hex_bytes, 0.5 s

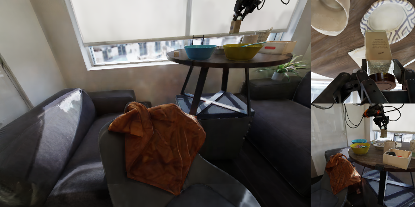R 497 -50 897, -13 88 46, -97 -2 -24, 42. Camera 144, -3 49 87, 100 5 0

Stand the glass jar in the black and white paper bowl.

80B97E97F83A7F786FFB3
